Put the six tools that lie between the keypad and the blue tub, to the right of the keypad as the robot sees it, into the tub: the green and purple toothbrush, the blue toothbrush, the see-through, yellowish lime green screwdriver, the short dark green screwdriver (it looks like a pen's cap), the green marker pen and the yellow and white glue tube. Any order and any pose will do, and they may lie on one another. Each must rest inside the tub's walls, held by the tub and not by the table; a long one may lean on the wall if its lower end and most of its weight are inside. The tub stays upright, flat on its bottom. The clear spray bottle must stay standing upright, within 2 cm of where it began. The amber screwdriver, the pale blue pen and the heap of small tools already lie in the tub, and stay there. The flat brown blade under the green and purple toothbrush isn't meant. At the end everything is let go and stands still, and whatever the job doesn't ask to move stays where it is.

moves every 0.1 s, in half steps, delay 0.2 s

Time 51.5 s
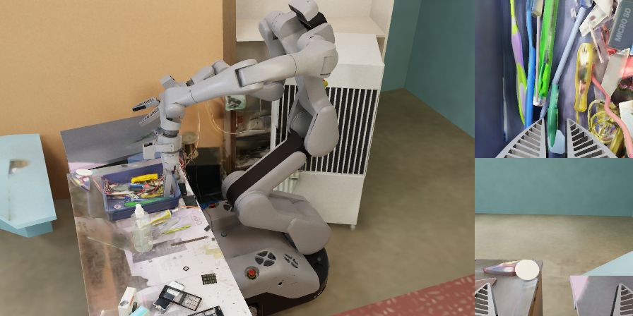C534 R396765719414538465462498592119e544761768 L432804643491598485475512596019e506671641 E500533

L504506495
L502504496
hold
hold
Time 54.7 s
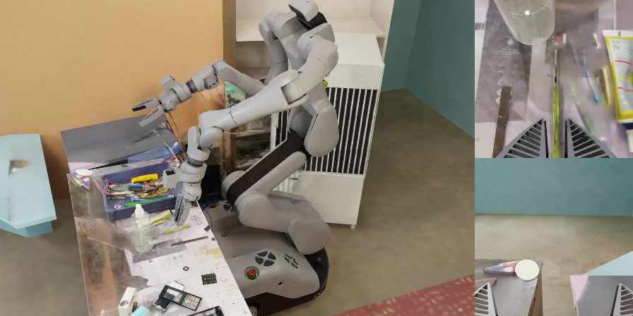C534 R396765719414538465462498592119e544761768 L447801599475596491462499592019e535667607 E500533

L492520499
L492514499
L493510501
L495506502499500502481
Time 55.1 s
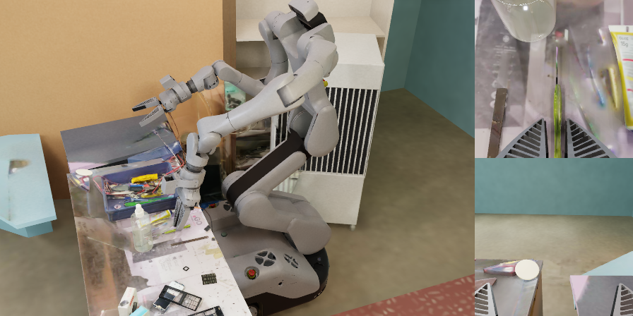C534 R396765719414538465462498592119e544761768 L446806598475596491462498592019e533670608 E500533

L496502500499500502481
L497502501500500500492
L498502499500500500492
L498502499500500500492
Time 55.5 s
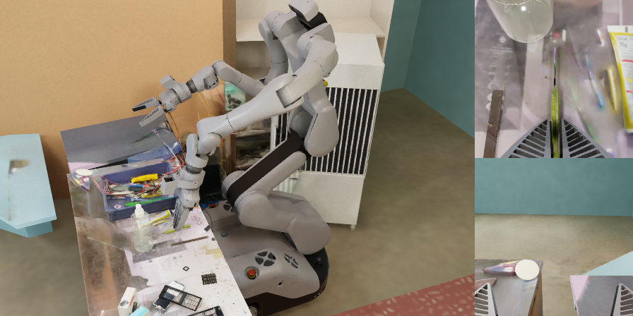C534 R396765719414538465462498592119e544761768 L445807598475596491462498592008e532670608 E500533

L504484502
L509468506
L512436518502502501492e539472479
L511412531502506501492e548462478
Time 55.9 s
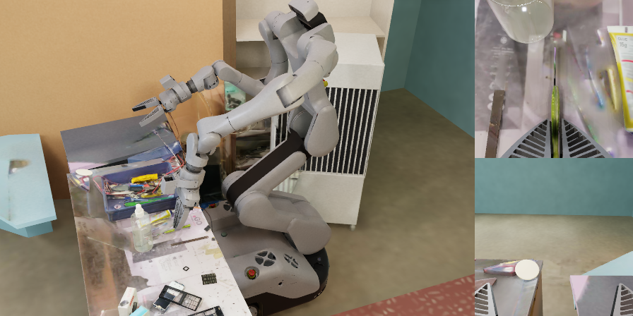C534 R396765719414538465462498592119e544761768 L446805599475596491462499593008e533669608 E500533

L509414536502506501492
L504422538500508500492
L498452525
L496480509
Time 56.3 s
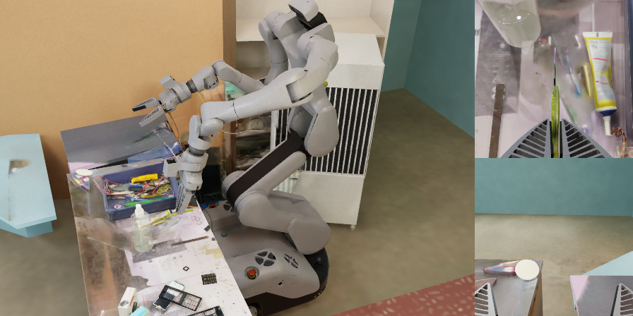C534 R396765719414538465462498592119e544761768 L448790605475596492466499594008e540663605 E500533

hold
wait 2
L490488515500502500492
L480478528500506500492
L458468554500510500492
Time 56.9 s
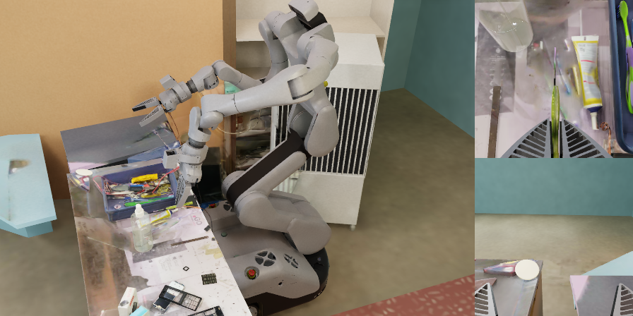C534 R396765719414538465462498592119e544761768 L448786607474596492468499595008e541660605 E500533

L447462571500512500492
L437472587500516500492
L433484591500516500492
L436516593500516500492e437526543
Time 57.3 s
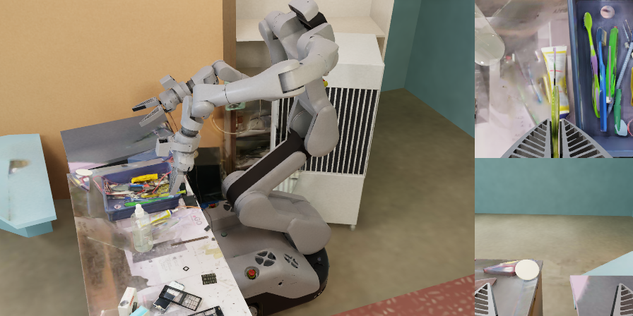C534 R396765719414538465462498592119e544761768 L440780618474596495474498597008e534658610 E500533

L442544591500516500492e437542543
L472588558499512497492
L484606539501512498492
L492590520501508498492
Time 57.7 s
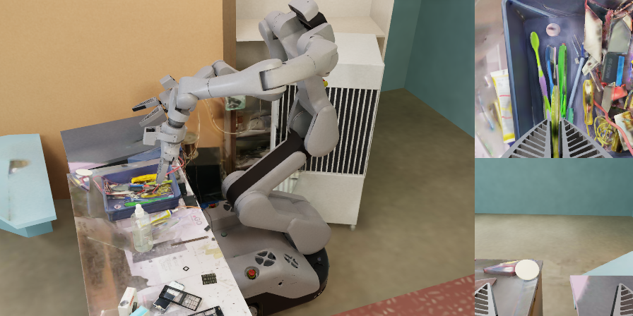C534 R396765719414538465462498592119e544761768 L428783635472596497484498599008e523661618 E500533

L501574509
L499544502500502500514
L502524501500500500511e499520497
L500510500500500500509
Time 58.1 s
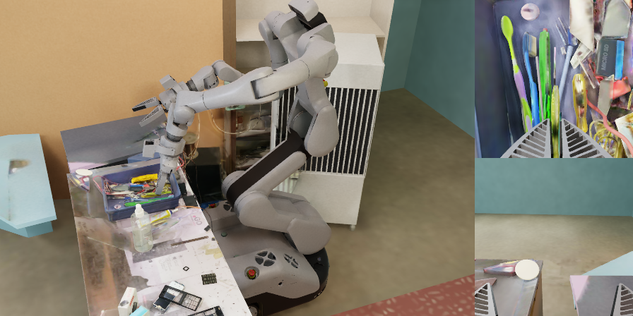C534 R396765719414538465462498592119e544761768 L426798639473596499489498599009e517670622 E500533

L502506496
L502504494
hold
hold
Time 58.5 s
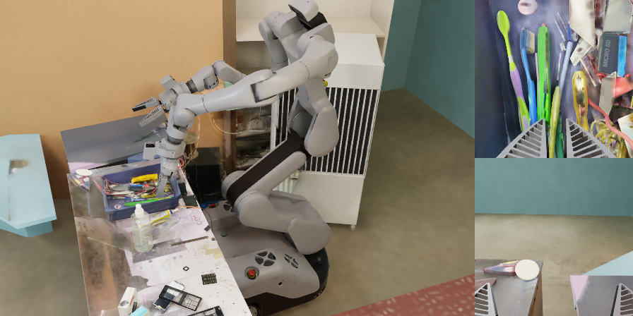C534 R396765719414538465462498592119e544761768 L426800639473596499489498599017e517672622 E500533

L506484491506496500500
L509468482514490502500
L517440468526484504500
L525422454534478507500
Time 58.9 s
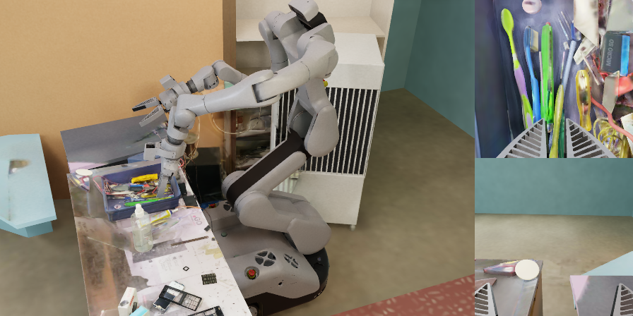C534 R396765719414538465462498592119e544761768 L427799638473596501487495599017e520671620 E500533

L536432428537474509509
L543450416539474511509
L550494410533476509511e587530445
L548528409527480509507e566544460
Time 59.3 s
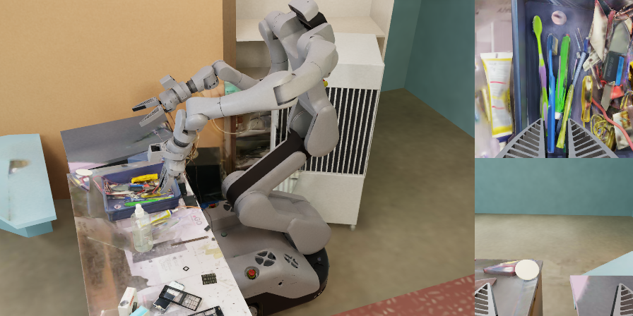C534 R396765719414538465462498592119e544761768 L432785628466592520474470592023e533668608 E500533

L549558432520486504505
L534550453512490503500
L515526478504496500500
L506510490
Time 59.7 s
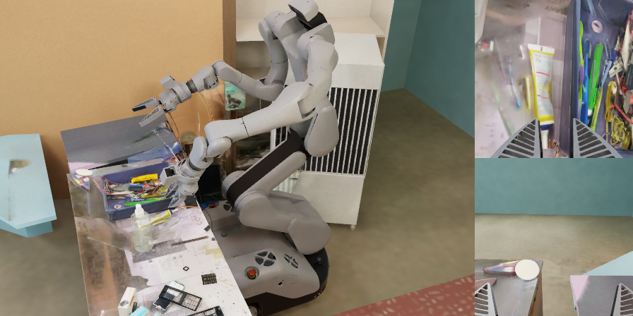C534 R396765719414538465462498592119e544761768 L439788613458585531467453582032e545674601 E500533

hold
hold
hold
hold
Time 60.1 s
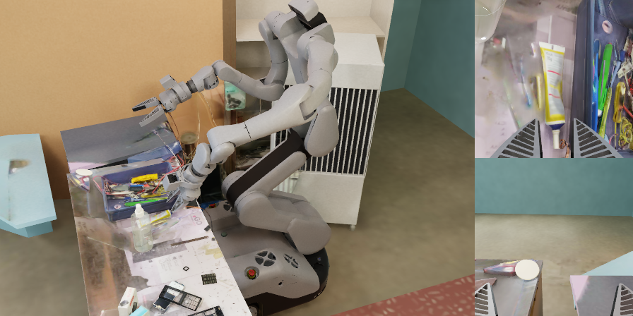C534 R396765719414538465462498592119e544761768 L441790611458585532466453581032e545676601 E500533

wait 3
L493516506
L485532511
L484540513
L484538513
L485532509
L488526508
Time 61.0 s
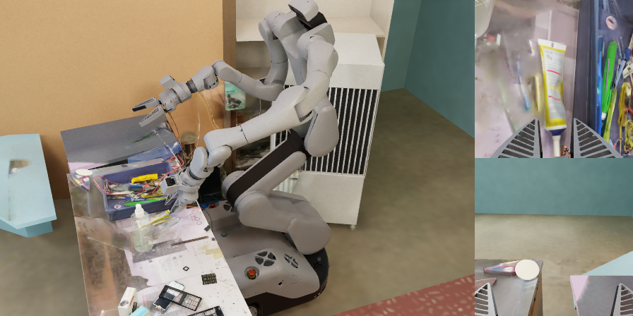C534 R396765719414538465462498592119e544761768 L438796613458585532466453581032e541678602 E500533

L491518505
L494512504
L495510502
L495508502
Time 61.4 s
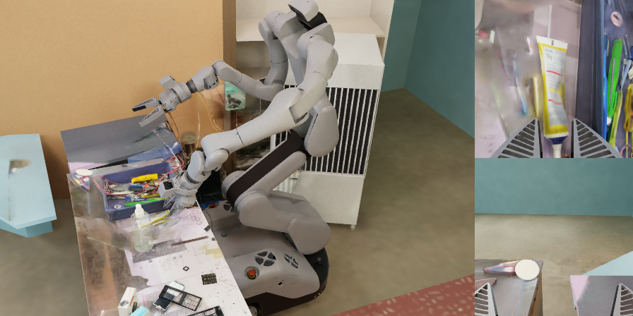C534 R396765719414538465462498592119e544761768 L436800614458585532466453581032e538681604 E500533

L495508502
L495510502
L496510500
L497508501
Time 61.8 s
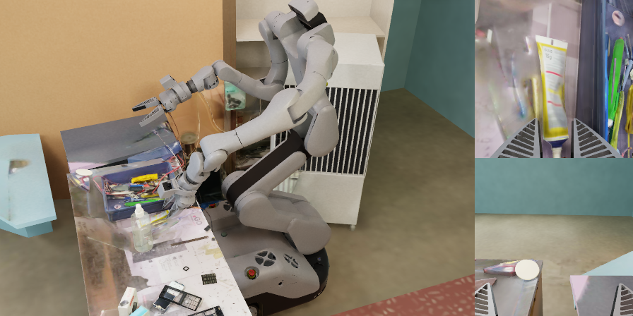C534 R396765719414538465462498592119e544761768 L435801615458585532466453581032e537681605 E500533

L497506501
L497506501
L496506500501500503492
L496506500501500503492
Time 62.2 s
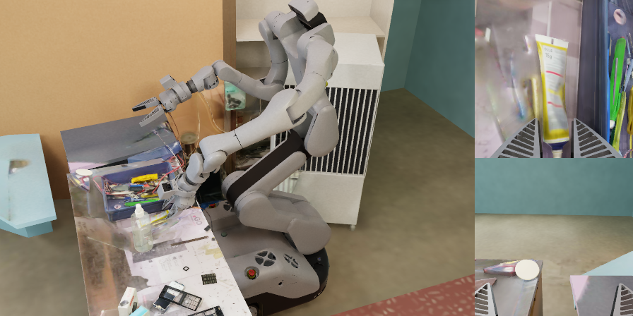C534 R396765719414538465462498592119e544761768 L435802615458585532466453581032e536682605 E500533

L498506499500500500495
hold
L500502500500500500487
L502502501500500500487
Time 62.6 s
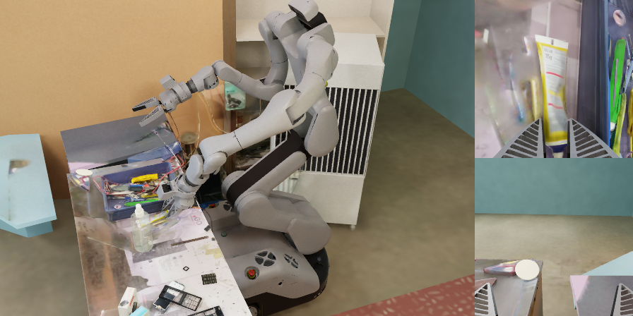C534 R396765719414538465462498592119e544761768 L434803615457584532466452581024e536683605 E500533

L502502501500500500492
L500502500500500500492
L501502498500500500492
L509486493
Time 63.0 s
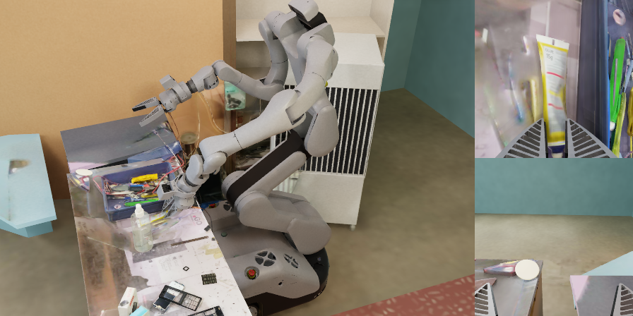C534 R396765719414538465462498592119e544761768 L434803616457584533467452581019e536682605 E500533

L516470487
L529436477496500498490
L540410471493502497490
L535400473490502498490
L527406476488502497490e558464480
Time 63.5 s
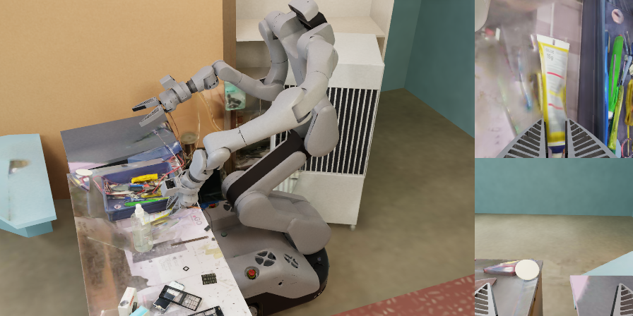C534 R396765719414538465462498592119e544761768 L440796613459586531466454582019e541678602 E500533

L511440489e534484490
L506486500
L505502504
hold
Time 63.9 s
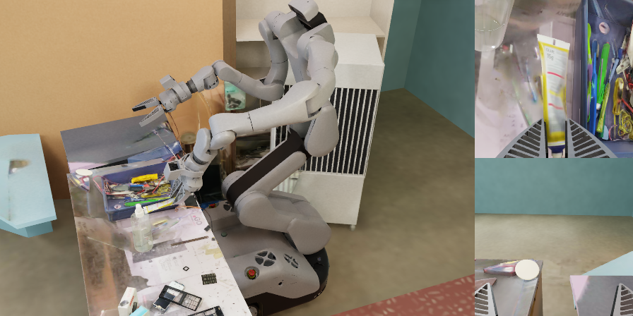C534 R396765719414538465462498592119e544761768 L444782609461588526467460585019e550672599 E500533

hold
hold
hold
hold
hold
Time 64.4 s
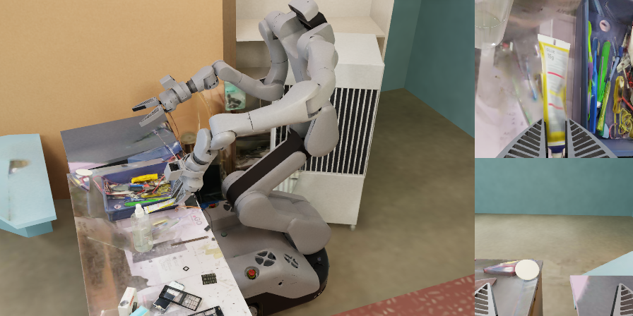C534 R396765719414538465462498592119e544761768 L444782609461588526467460585019e550672599 E500533

hold
L483496515496500498490
L466492530493500497490
L435484558486500497490
L418482575483500495490
L407496590483502495490
L406512587481500494490
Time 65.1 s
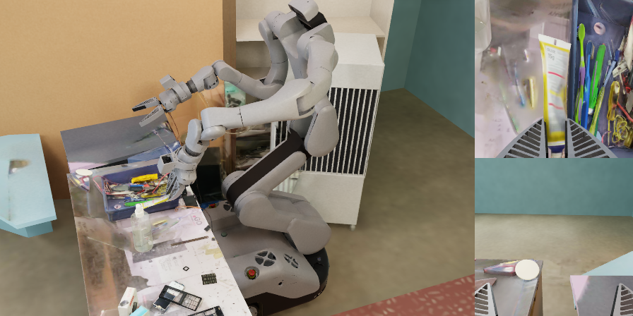C534 R396765719414538465462498592119e544761768 L437781617464591519464467587019e543671603 E500533

L418546579484500496490e406534567
L429574573486502497490e413552570
L455580551491500496490
L468564541494500498490
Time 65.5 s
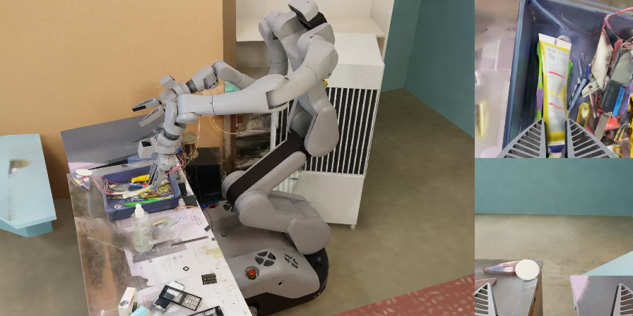C534 R396765719414538465462498592119e544761768 L420786632467594508463479590019e525673614 E500533

L480536518498500499516
L493518508500500500516
L498506499500500500512
L498504499
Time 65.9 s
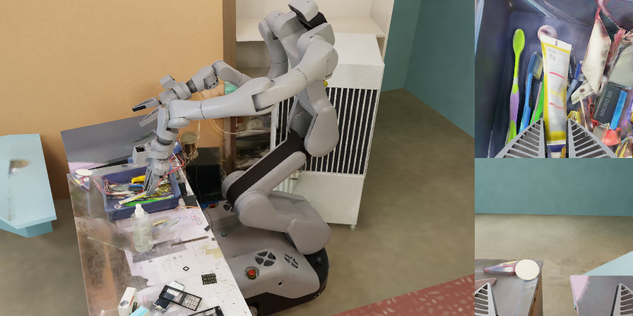C534 R396765719414538465462498592119e544761768 L415797638469595505462483591026e516679622 E500533

hold
hold
hold
L500482500
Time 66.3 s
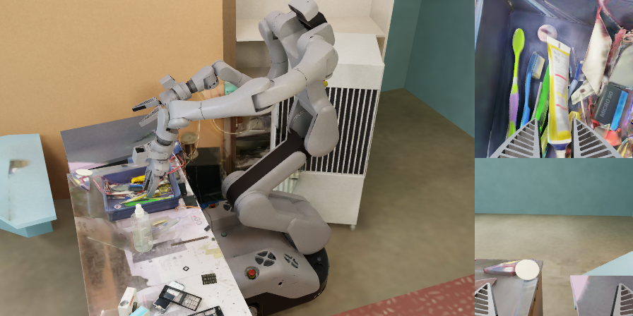C534 R396765719414538465462498592119e544761768 L414797638469595505462482591032e516679623 E500533

L500462500
L500430500
L500406500
L526404495496500498513
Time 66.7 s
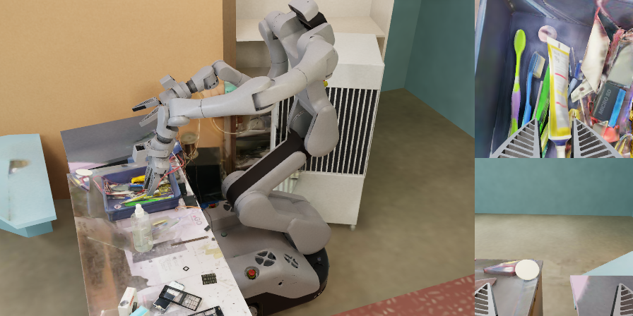C534 R396765719414538465462498592119e544761768 L415793638470595505462483591032e517677621 E500533

L553410491491500494513
L574436489488500493523
L583458486484500491518
L574478487489500491518e532454485
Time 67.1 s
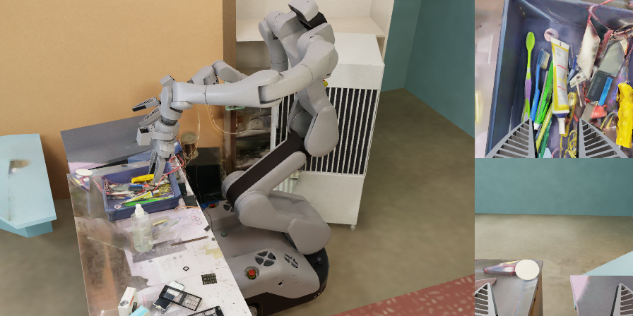C534 R396765719414538465462498592119e544761768 L424778638473596501462488592048e523669616 E500533

L555482492491500494510e521452496
L515474495496500500505
L498482499
L499494497
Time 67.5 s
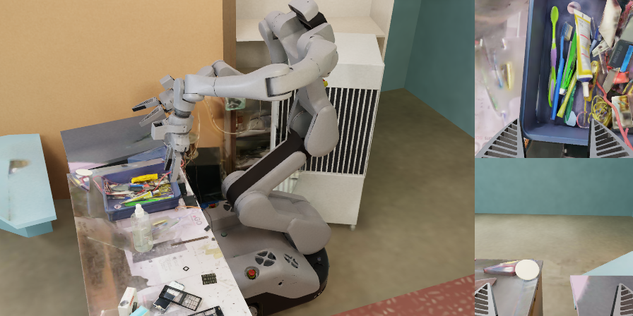C534 R396765719414538465462498592119e544761768 L438775636479598494462498593068e529662612 E500533

hold
hold
hold
hold
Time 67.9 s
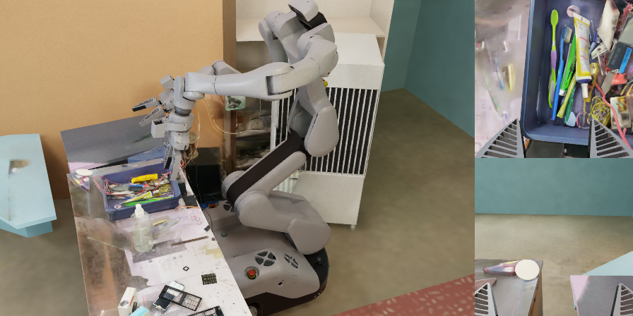C534 R396765719414538465462498592119e544761768 L438774636479598493462498593068e530661612 E500533

hold
hold
hold
hold
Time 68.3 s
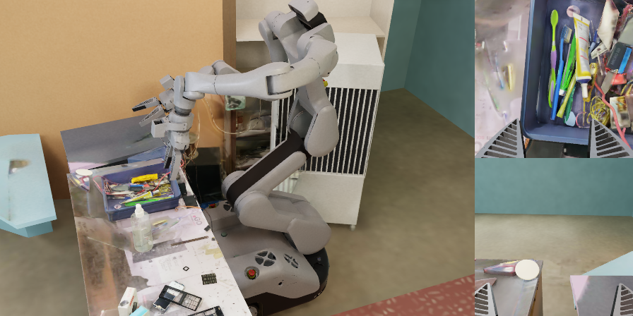C534 R396765719414538465462498592119e544761768 L438773636479598494462498593068e530660612 E500533

hold
hold
hold
hold
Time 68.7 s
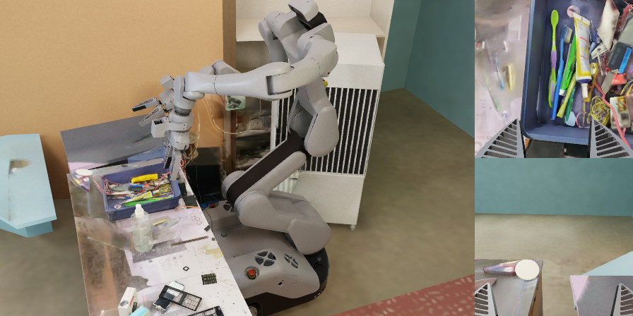C534 R396765719414538465462498592119e544761768 L438773636479598494462498593068e530660612 E500533

hold
hold
hold
hold
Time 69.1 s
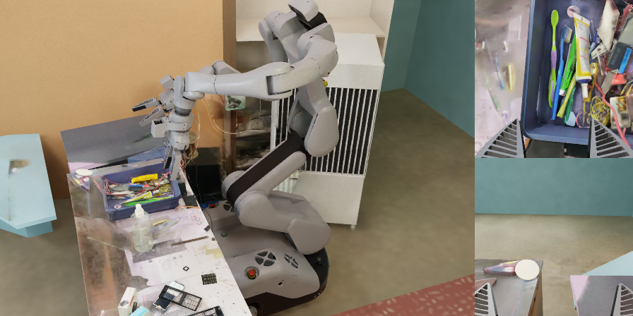C534 R396765719414538465462498592119e544761768 L438773636479598494462498593068e530660612 E500533

done
